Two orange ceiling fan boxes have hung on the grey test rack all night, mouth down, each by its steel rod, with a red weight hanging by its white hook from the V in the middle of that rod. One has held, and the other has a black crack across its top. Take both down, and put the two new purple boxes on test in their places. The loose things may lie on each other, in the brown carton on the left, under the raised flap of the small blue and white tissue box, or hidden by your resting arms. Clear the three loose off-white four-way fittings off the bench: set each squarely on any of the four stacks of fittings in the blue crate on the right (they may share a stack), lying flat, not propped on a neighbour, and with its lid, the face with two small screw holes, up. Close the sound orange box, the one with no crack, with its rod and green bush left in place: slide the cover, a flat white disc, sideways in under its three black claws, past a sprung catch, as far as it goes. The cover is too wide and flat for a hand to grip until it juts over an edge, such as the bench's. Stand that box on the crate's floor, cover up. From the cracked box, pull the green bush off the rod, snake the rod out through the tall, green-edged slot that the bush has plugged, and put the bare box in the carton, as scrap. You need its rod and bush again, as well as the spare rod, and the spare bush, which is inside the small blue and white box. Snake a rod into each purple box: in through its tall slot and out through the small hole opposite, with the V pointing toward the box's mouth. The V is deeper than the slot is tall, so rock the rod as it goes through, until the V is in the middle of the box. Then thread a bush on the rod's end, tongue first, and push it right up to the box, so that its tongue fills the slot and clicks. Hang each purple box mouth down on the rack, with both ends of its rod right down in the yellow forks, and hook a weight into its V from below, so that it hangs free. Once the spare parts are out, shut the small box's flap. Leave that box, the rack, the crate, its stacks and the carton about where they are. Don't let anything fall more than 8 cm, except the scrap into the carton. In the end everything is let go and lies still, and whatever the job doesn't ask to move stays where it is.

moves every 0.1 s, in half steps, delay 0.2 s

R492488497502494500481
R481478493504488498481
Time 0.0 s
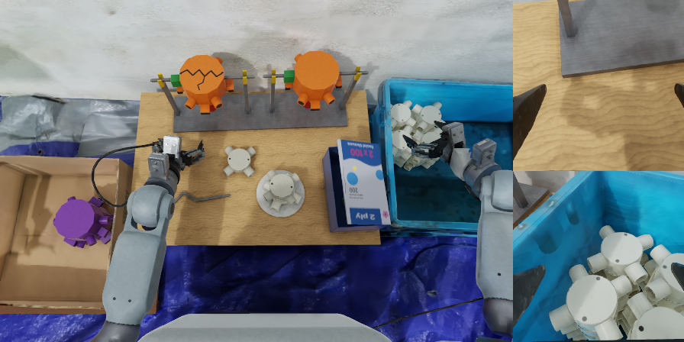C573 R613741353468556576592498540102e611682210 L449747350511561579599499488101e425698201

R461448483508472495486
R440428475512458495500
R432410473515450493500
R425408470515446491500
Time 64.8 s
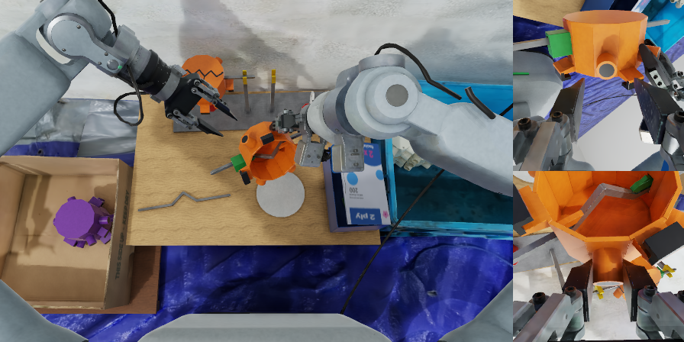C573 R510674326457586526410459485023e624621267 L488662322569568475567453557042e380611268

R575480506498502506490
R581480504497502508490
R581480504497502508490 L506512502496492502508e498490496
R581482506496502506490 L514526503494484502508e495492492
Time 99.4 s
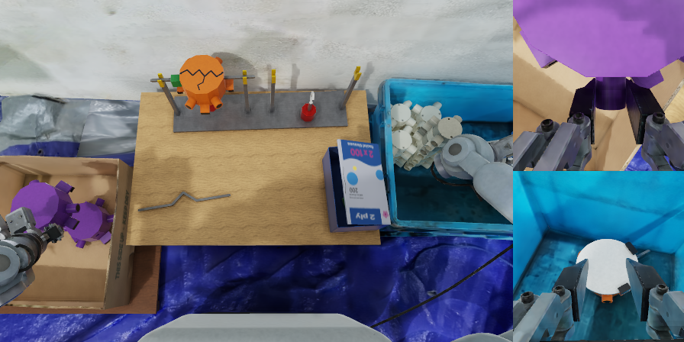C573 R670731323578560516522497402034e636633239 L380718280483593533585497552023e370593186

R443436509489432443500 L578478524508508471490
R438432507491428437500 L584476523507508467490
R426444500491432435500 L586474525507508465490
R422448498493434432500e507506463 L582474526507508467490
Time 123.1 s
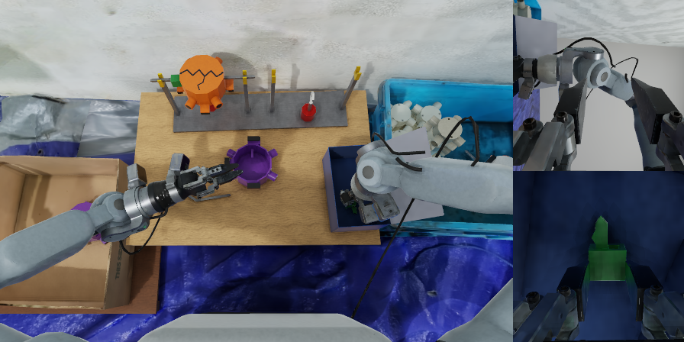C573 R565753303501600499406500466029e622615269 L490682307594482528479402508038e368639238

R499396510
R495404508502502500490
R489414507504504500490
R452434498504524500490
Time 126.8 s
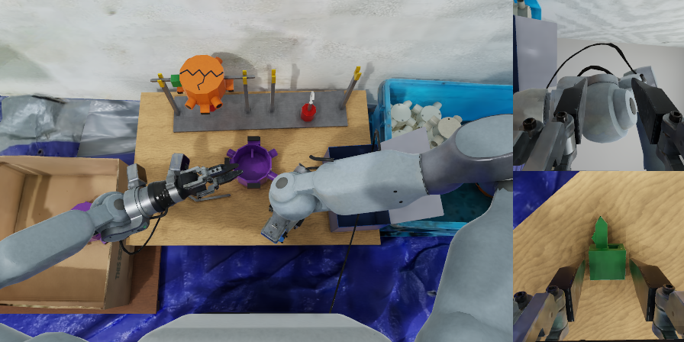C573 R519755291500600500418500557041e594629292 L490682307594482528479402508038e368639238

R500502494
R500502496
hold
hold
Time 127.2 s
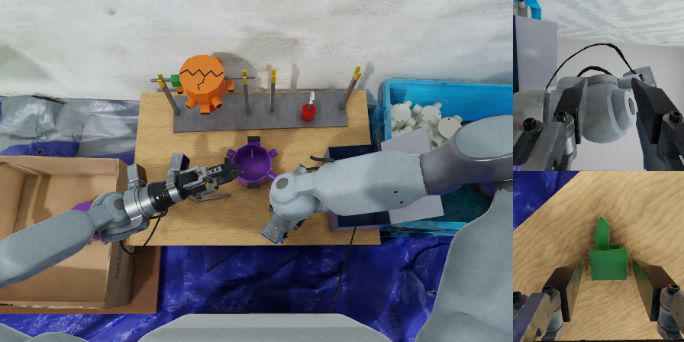C573 R519755291500600500418500558044e594629291 L490682307594482528479402508038e368639238

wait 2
R500490500 L496508500498508506488
R500478500 L492518503497514514488
R498452502 L481538512495530533492
R498432504 L473554514494546547500
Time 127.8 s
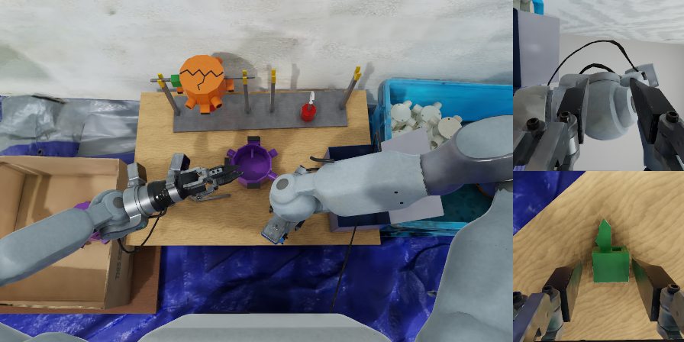C573 R520754290500600500418500558044e595628291 L490684306596485524482402510032e369638240

R493418511499502510500 L458558529498554554500
R491414513495506516500 L451574520497564562500e645272753
R499420518494514527460 L410592507506582574500e726254773
R503426518493518533460e604492419 L359604513517598587500e752282741
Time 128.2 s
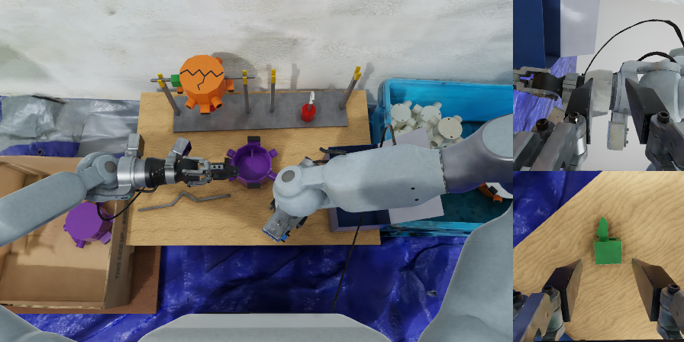C573 R519742290496600498419498559044e601622288 L491691306600506498506401515027e375627256

R555446506494530527468e621498386 L301604518541606587500e724326673
R592460491496538520487 L281582527554604572500e673380601
R615470477495542514500 L333554525551572536500
R621470476497544512500 L386560479541554511500
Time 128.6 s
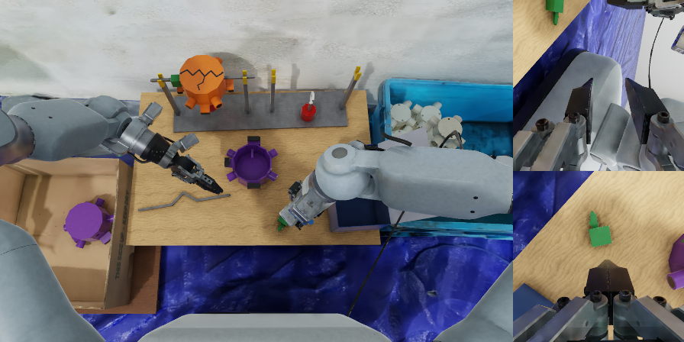C573 R523730292478597496429487569000e619619274 L478708299579538453541409494027e402604288

R623472478497544512500 L402560474548546504500
R623472478497544512500 L412558479558542499500
R617472479497542512500 L432550481556530498500
R613472479497542512500 L452542482550522496500
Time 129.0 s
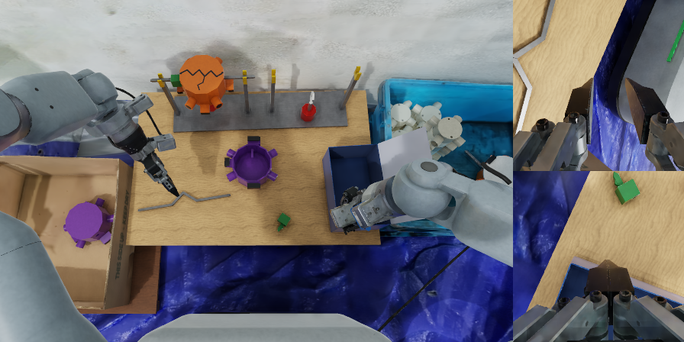C573 R551724287467594503460483590000e639616234 L447722300543574448538433436027e407594289

R615470477499542512500 L463542487554518494500e418482426
R619468479501544512500 L465546491557514491500e407496415
R626464470501550514500e458472347 L475542488553512490500
R634458463501554514500e445460358 L479538490549510490500
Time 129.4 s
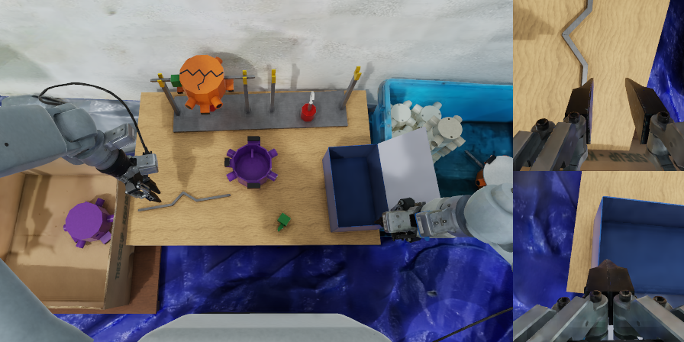C573 R574718281461591511489483598000e640616197 L434734300537590477523467409027e394588277

R633460455501552512500 L487526491534506493500
R617460459503550516500 L491516487518502497500e458522455
R607460477506552522500 L500504498510502497500e469518466
R606460496508556523500
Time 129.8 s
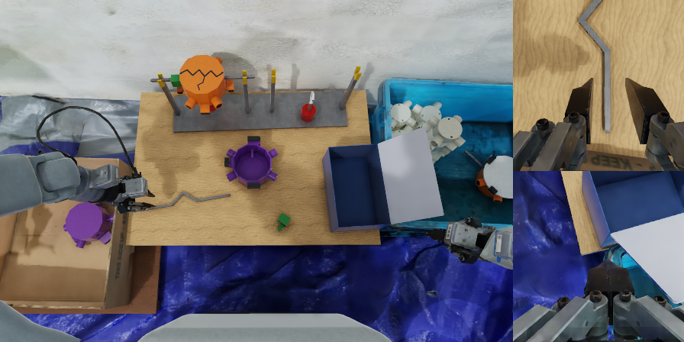C573 R597710273457586527527484595000e629611170 L429742298540591502516495401027e382590265

R581470540515558537500e482508477 L506498504
R558480574520556549500e504522506
R519512557522532550500
R489530533528510548500 Le487510485
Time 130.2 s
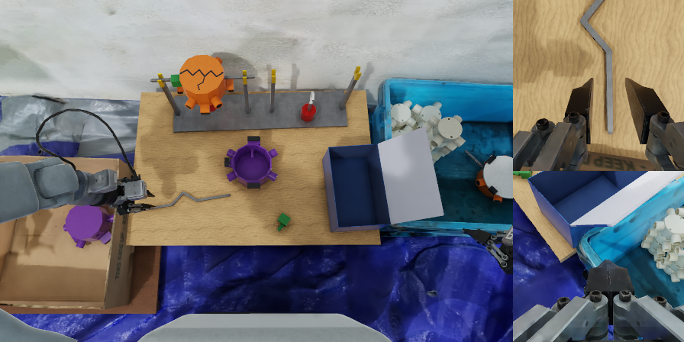C573 R612702274454574548561487578000e621611158 L429742298541591504516498401027e379592261

R483536511519500535500 Le487512483
R490528505510498521500
R496512504505500510500
R500506502
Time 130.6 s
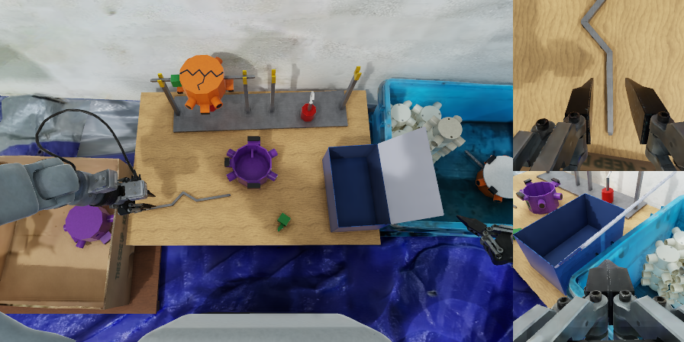C573 R611705283440546565573498568000e626620164 L429742299541591505516498401027e377593259

hold
hold
hold
hold
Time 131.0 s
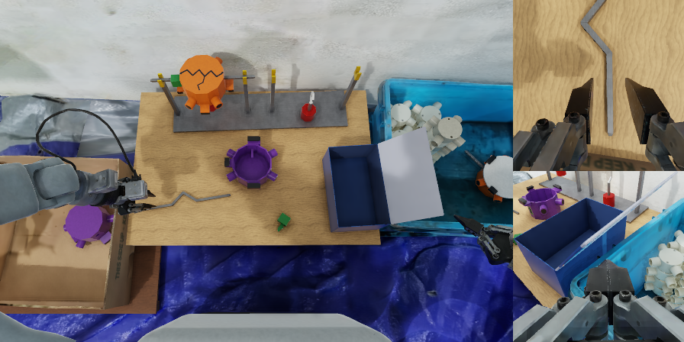C573 R611707283439544566573499568000e627621165 L429742299541591505516498401027e377593259

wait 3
R493506507
R485510513
R472514522502498502500
R466518529
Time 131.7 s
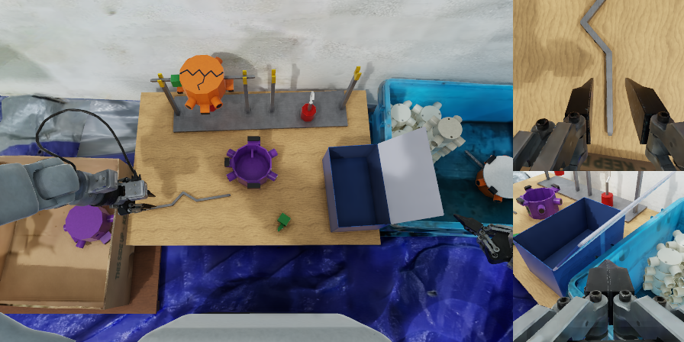C573 R611707284440544566574499568000e627622166 L429742298541591505516498401027e377593259

R466516527
R466510525
R459490513
R450474502
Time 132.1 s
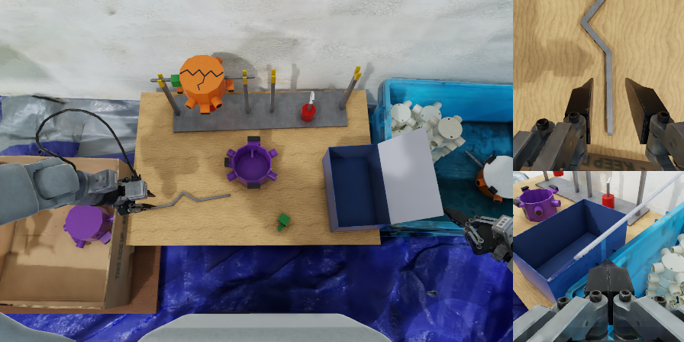C573 R605711290439543567574499568000e629623169 L429742298541591505516498401027e377593259

R442464497
R433466495e488478479
R427472496e493476487
R423480494
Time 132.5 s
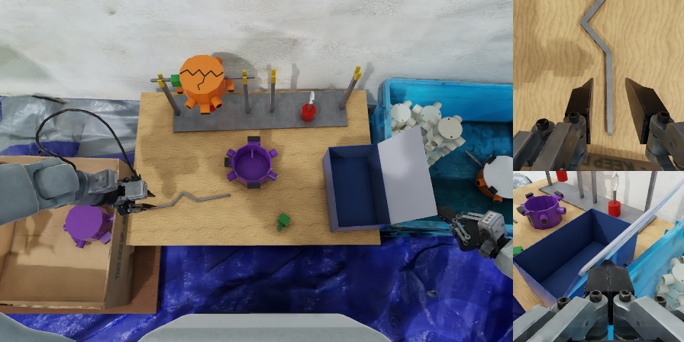C573 R596706291439543567574499568000e628622167 L429742298541591505516498401027e377593259

R421490492
R421498492
R421510490
R423518492
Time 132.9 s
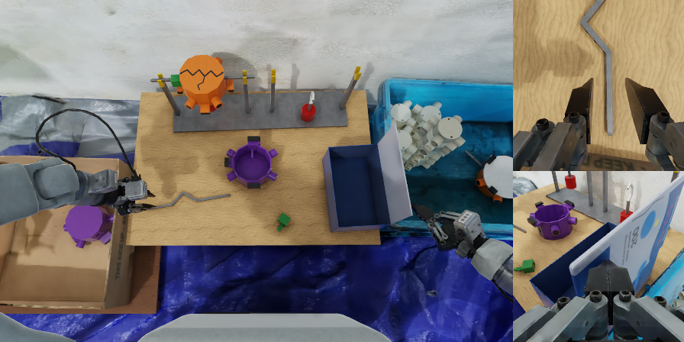C573 R582703290439543567574498568000e627619165 L429742298541591505516498401027e377593259

R425528492e523494534
R429534494e528496544
R435544489
R443550490
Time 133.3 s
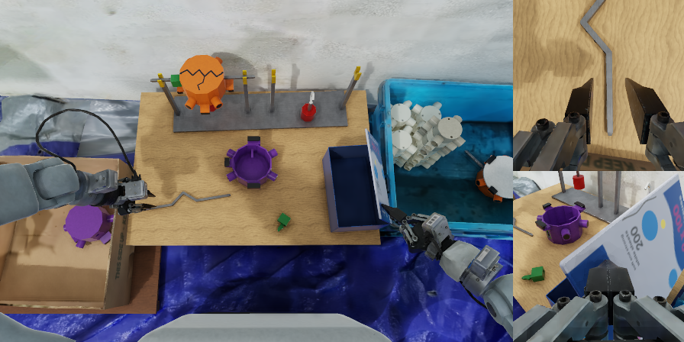C573 R569708290440543567574498567000e629619169 L429742298541591505516498401027e377593259

R456546496
R467544495
R480538496
R484536495e520502553
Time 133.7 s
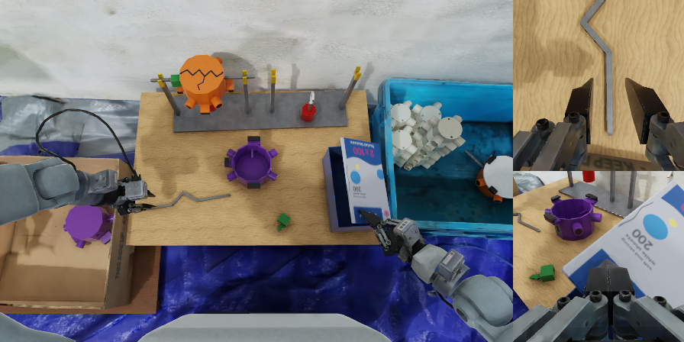C573 R559715289439543567573499568000e634621178 L429742298541591505516498401027e377593259

R490534499e521500557
R490536497
R494536496
R494536496
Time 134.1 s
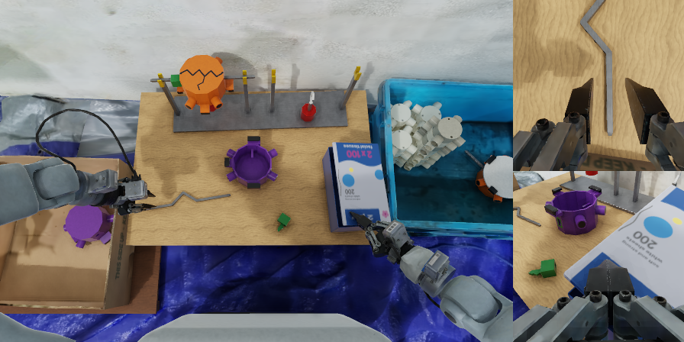C573 R556723289439542567573499568000e638623188 L429742298541591505516498401027e377593259

R496528498
R498520500
R500502500e492514475
R502488500e494496478
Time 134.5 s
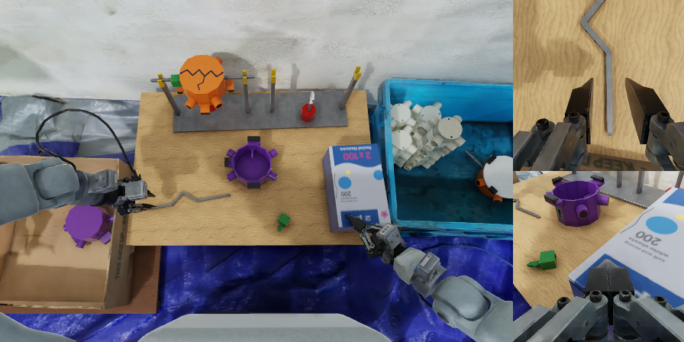C573 R554729288439543566573499568000e639626192 L429742298541591505516498401027e377593259

R522470478
R537460457
R536472451
R533478463
